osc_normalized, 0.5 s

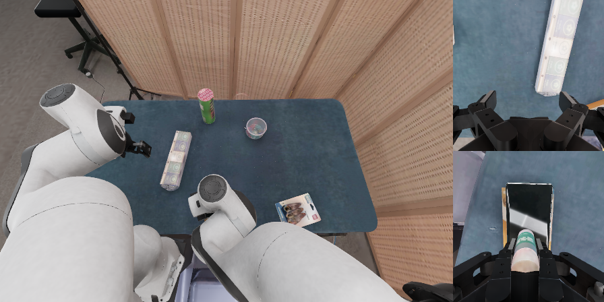R 229 51 91, 0 1 -100, 87 50 0, 23. L 339 370 241, 0 -1 -100, 14 -99 1, 85. Camera 149 0 854, 38 6 -92, 15 -99 -1

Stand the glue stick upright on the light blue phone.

[-0.001, 0.002, -0.001, 0.000, 0.000, 0.000, 1.00, 0.000, 0.000, 0.000, 0.000, 0.000, 0.000, -1.00]
